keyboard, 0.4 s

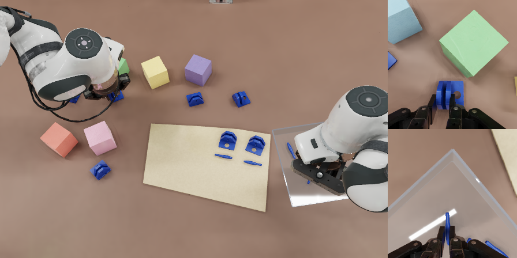R 269 857 317, -1 100 0, -84 -1 54, 8. L -291 849 570, -12 95 28, 91 0 41, 19. Camera 876, -5 88 47, 100 5 0

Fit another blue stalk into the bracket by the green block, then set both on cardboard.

R> r68 s1 e16 j1 x8 L> d4 r54 s1 e2 x19
